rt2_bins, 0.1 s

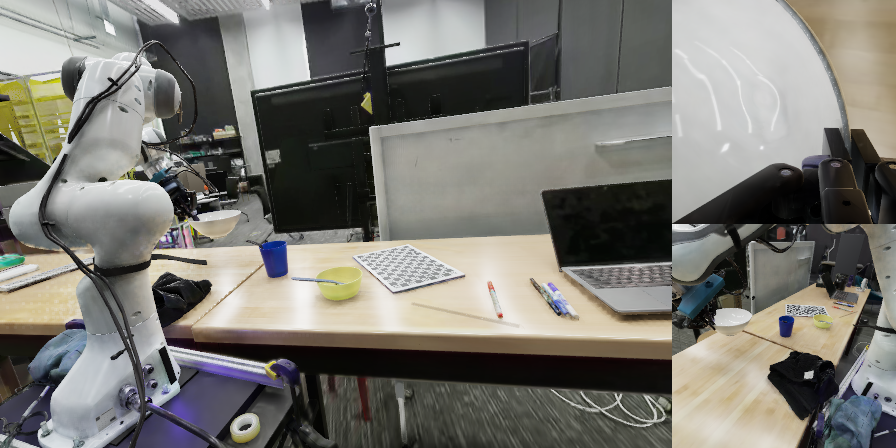R 529 312 165, 6 -47 -88, -12 87 -47, 7. Camera -380 -594 367, 90 37 -23, 35 -93 -12

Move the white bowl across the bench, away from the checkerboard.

0 128 143 122 128 128 135 255
